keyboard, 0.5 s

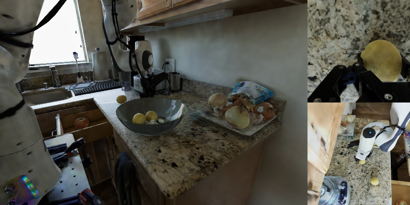R -36 323 827, 6 99 9, -49 11 -87, 56. Camera 348, -1 36 93, 100 3 0

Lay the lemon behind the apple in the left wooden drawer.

> a3 r41 s3 x40
